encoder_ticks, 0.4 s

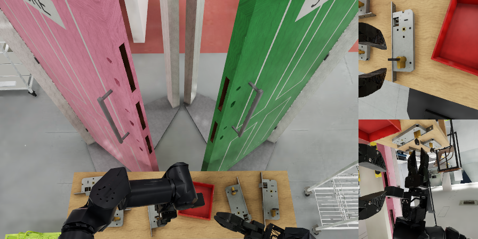R joints 6 -43 23 -74 83 -48 -52, 290 -142 58, 43 90 4, 11 -10 99, 42. L joints -72 2 -112 -74 79 83 7, 315 85 -54, -5 31 -95, -99 -14 0, 43. Camera 149 -3 1148, 44 -1 -90, -4 -100 0
2119,1564,2314,1207,2989,1503,1452,42,1233,2069,777,1211,2942,2990,2129,43

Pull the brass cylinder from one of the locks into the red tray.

2118,1564,2314,1207,2989,1503,1451,42,1248,2057,762,1235,2917,2971,2108,37
